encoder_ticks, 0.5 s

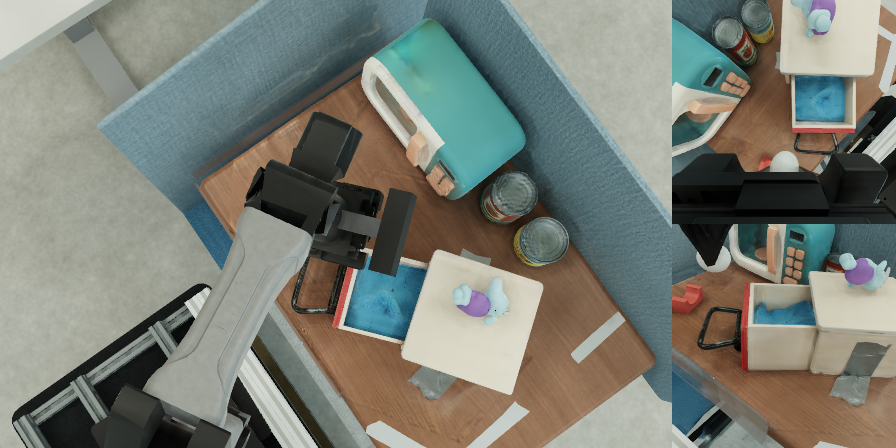R joints 31 92 73 -64 17 81, 265 150 129, 25 -19 -95, -77 -64 -8, 41. Camera 208 28 1029, 8 12 -99, 82 -57 0
2399,3097,2876,1323,2239,2965,41

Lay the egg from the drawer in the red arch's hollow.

2492,3232,2952,1292,2248,3093,35
